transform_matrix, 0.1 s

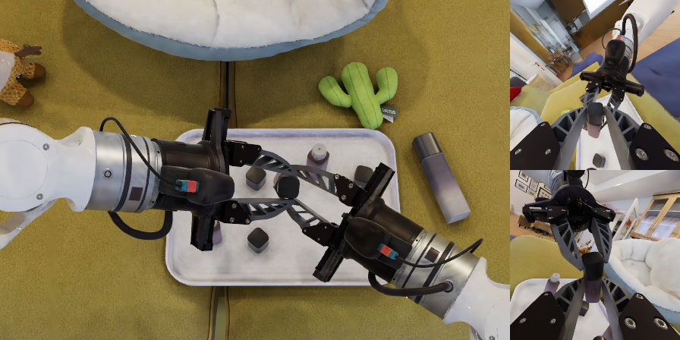R 467 -142 127, 62 79 -4, 71 -53 46, 24. L 450 -129 166, 7 -88 -46, -84 20 -50, 26. Camera 117 -82 895, 44 -2 -90, -5 -100 0
right matrix: -0.340 0.710 0.617 0.467 0.313 -0.533 0.786 -0.142 0.887 0.460 -0.041 0.127; gripper: 0.024
left matrix: -0.531 -0.844 0.067 0.450 -0.423 0.196 -0.884 -0.129 0.734 -0.498 -0.462 0.166; gripper: 0.026

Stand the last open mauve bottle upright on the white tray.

right matrix: -0.301 0.632 0.714 0.463 0.278 -0.658 0.700 -0.139 0.912 0.409 0.023 0.125; gripper: 0.011
left matrix: -0.469 -0.864 0.183 0.445 -0.431 0.043 -0.901 -0.127 0.771 -0.502 -0.393 0.162; gripper: 0.011
